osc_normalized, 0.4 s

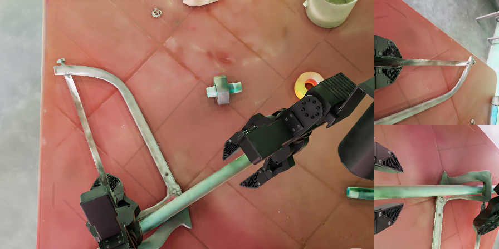R 289 -108 76, -4 53 -85, 100 7 0, 52. L 377 119 43, 74 -9 -67, -11 -99 0, 14. Camera 198 42 971, 22 -12 -97, -47 -88 0

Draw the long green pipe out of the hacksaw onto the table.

[-0.009, 0.087, -0.135, 0.000, 0.001, 0.009, 0.80, 0.000, 0.000, 0.000, 0.000, 0.000, 0.000, 1.00]
